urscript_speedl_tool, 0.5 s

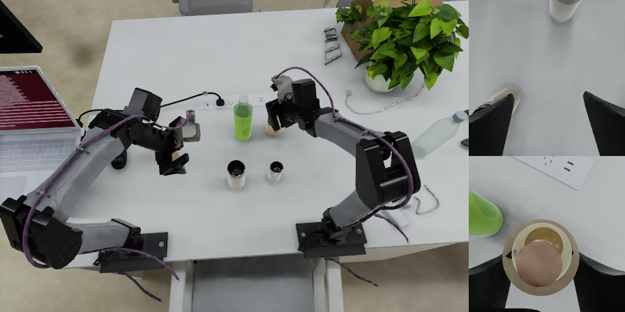R 141 755 553, -40 64 66, 85 0 52, 66. L -164 678 354, 62 77 10, 18 -1 -98, 86. Camera 853, -1 88 47, 100 2 0

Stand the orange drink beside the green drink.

speedl(in_tool([-0.010, 0.000, 0.007, 0.00, -0.02, 0.00]), a=5) # right
rq_move(182) # right
speedl(in_tool([0.000, 0.000, 0.000, 0.00, 0.00, 0.00]), a=5) # left
rq_move(0) # left
